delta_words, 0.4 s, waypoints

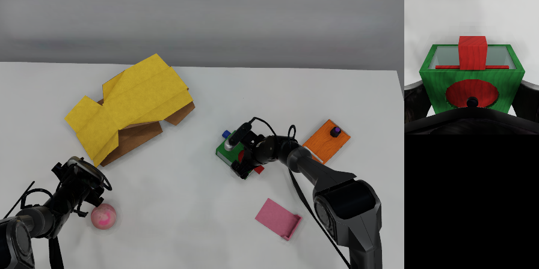R 134 1039 392, -27 93 24, -68 -1 -74, 83. L -286 954 322, 16 65 75, -73 -43 53, 66. Camera 1065, 1 91 41, 100 -1 0

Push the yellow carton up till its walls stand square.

R right 0 close 41 L right 46 up 30 away 67 tipnear 9 cw 15 tipleft 23 open 1
